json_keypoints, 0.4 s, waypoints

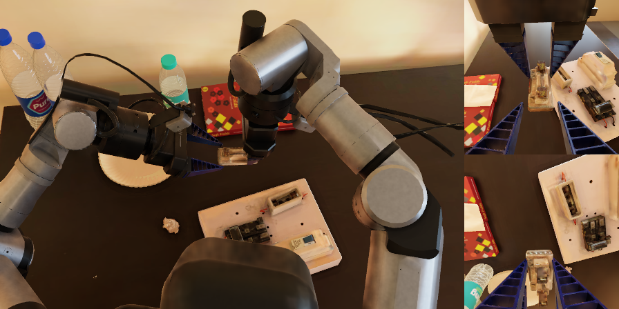R 439 -3 152, 0 3 -100, -98 -18 0, 36. L 428 59 150, 15 -89 -43, -99 -17 0, 51. Camera -41 -34 994, 49 7 -87, 14 -99 0
{"right": {"points": [439.8, -6.5, 272.3, 466.8, 2.2, 152.4, 411.7, -7.7, 152.3]}, "left": {"points": [409.9, 165.5, 201.5, 393.5, 52.9, 149.7, 463.1, 64.8, 149.7]}}

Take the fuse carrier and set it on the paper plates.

{"right": {"points": [439.7, -6.7, 272.4, 449.0, -1.1, 152.5, 429.1, -4.7, 152.5]}, "left": {"points": [411.0, 159.0, 200.9, 419.5, 50.7, 149.0, 439.2, 54.0, 149.0]}}
